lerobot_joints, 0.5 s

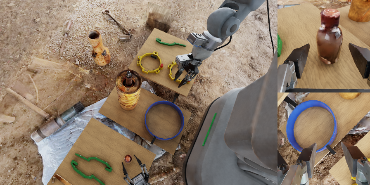R joints 20 21 -106 126 78 -19 10, 248 -125 255, 14 48 -87, 73 -64 -24, 41. L joints 99 -54 -21 -77 -24 -35 21, 283 280 130, 81 -46 -36, -50 -87 0, 62. Camera 255 238 917, 18 -32 -93, -87 -49 0
{"right_j1.pos": 19.7, "right_j2.pos": 21.3, "right_j3.pos": -105.5, "right_j4.pos": 125.6, "right_j5.pos": 78.4, "right_j6.pos": -19.3, "right_j7.pos": 9.8, "right_grip.pos": 40, "left_j1.pos": 99.1, "left_j2.pos": -53.8, "left_j3.pos": -20.6, "left_j4.pos": -76.6, "left_j5.pos": -24.4, "left_j6.pos": -34.5, "left_j7.pos": 20.8, "left_grip.pos": 61}

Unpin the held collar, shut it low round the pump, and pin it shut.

{"right_j1.pos": 13.5, "right_j2.pos": 0.8, "right_j3.pos": -109.5, "right_j4.pos": 113.7, "right_j5.pos": 47.5, "right_j6.pos": -0.1, "right_j7.pos": -10.2, "right_grip.pos": 47, "left_j1.pos": 107.3, "left_j2.pos": -53.6, "left_j3.pos": -27.2, "left_j4.pos": -80.6, "left_j5.pos": -25.6, "left_j6.pos": -36.5, "left_j7.pos": 23.7, "left_grip.pos": 61}
